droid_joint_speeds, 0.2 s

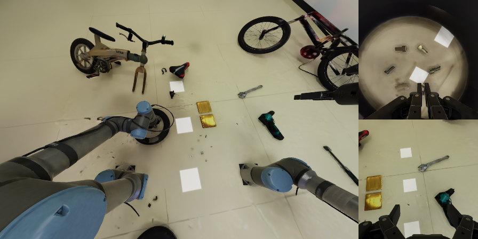R joints -73 -54 -111 -79 82 14, 370 -517 422, 48 -2 -87, 0 -100 2, 87. L joints -99 -94 -135 -43 90 -45, 357 259 24, 0 0 -100, 60 -80 0, 9. Camera 105 87 807, 37 -3 -93, -1 -100 3

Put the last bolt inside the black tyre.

[0.00, 0.00, 0.00, 0.00, 0.00, 0.00, 0.00, 0.00, -0.03, -0.01, 0.04, 0.00, 0.00, 0.97]
